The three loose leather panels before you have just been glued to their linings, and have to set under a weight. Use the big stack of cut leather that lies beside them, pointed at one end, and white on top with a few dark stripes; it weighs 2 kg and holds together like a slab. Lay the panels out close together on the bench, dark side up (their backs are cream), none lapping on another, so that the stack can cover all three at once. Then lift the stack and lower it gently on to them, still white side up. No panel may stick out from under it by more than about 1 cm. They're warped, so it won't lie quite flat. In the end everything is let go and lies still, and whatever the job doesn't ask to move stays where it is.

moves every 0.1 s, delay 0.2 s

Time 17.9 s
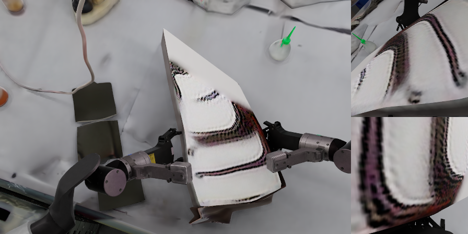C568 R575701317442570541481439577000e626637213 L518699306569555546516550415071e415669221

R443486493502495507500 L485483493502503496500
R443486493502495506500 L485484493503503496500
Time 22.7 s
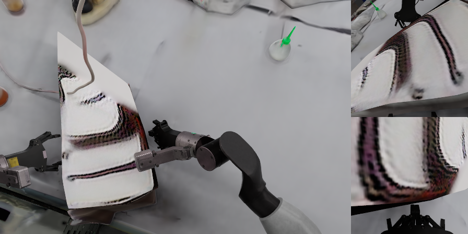C568 R499706318440569540480439577004e593668233 L433705303570555546517550415071e382636200

R538469500500513499540 L463471492
R529471497500512500529 L469474493
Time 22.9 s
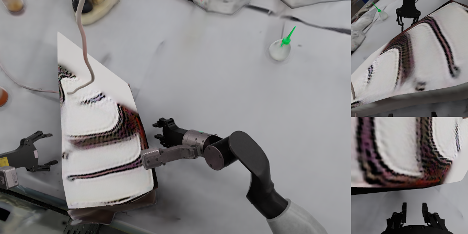C568 R504702319442569543484439577035e596666231 L428701302570555546517550415071e380631199

R521477497501510500516 L476481494
R510490497500505500500 L488491496
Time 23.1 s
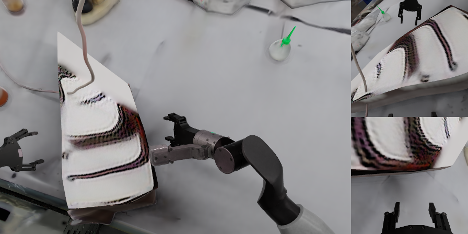C568 R512695318447570548491439579060e599665228 L421694301570554546518550415071e378623200

R504497499 L495500498
L499502499
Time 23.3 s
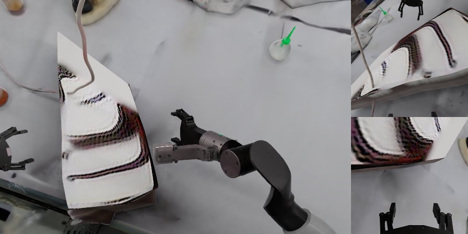C568 R515692318450569552496438579069e601664227 L417690300570555546517550415071e377616201

hold
hold
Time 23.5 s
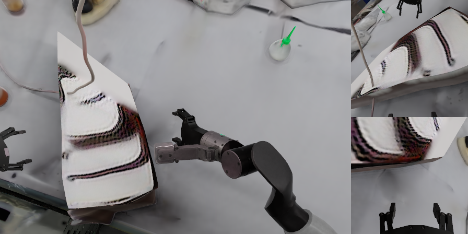C568 R515691318450569552496438579070e601664226 L417690300569555546517550415071e376615201

hold
hold
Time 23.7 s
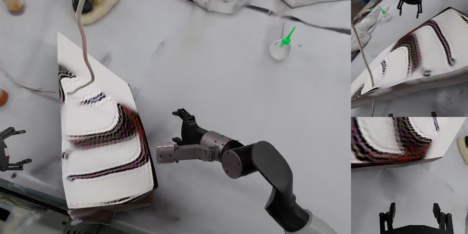C568 R515691318450569552496438579070e601664226 L417690300569555546517550415071e376615201

hold
hold
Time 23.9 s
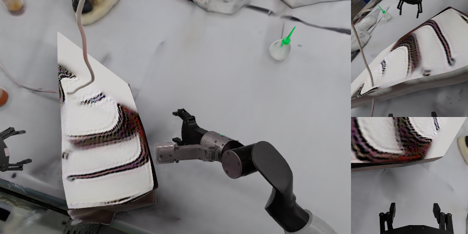C568 R516691318450570552496439579070e601664226 L417691300569555546517550415071e376615201

hold
hold
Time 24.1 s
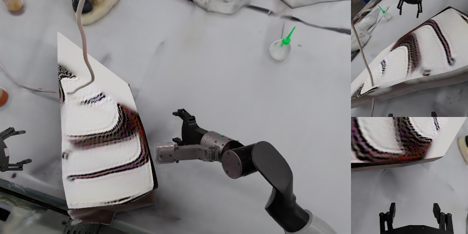C568 R516691318450570552496439579070e601664226 L417691300569555546517550415071e376615201

hold
hold
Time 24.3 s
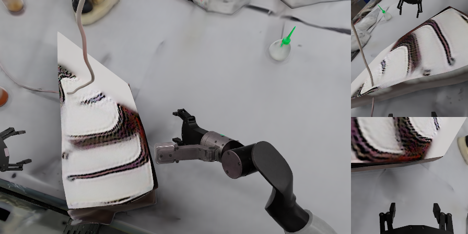C568 R516691318450570552496439579070e601664226 L417691300569555546517550415071e376615201

hold
hold
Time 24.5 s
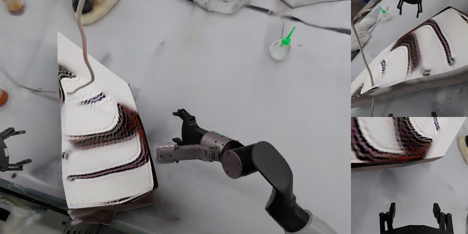C568 R516691318450570552496439579070e601664226 L417691300569555546517550415071e376615201

hold
hold
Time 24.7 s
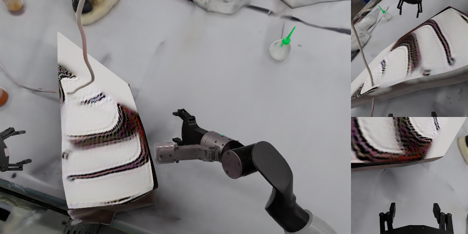C568 R516691318450570552496439579070e601664226 L417691300569555546517550415071e376615201

done
